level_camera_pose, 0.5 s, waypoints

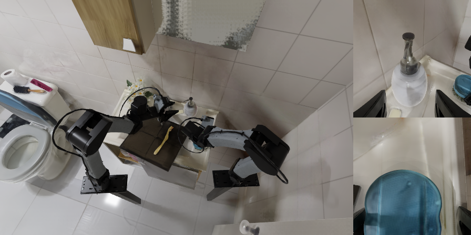R 132 925 400, 15 83 53, 96 0 -27, 83. L -18 816 497, 91 20 37, 38 2 -93, 49. Camera 965, -1 88 47, 100 1 0
R533731350515583553596500473083 L495704374591520537538502407049

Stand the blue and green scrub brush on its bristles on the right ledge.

R535732349519584551596495473085 L495706375590522537538500408048
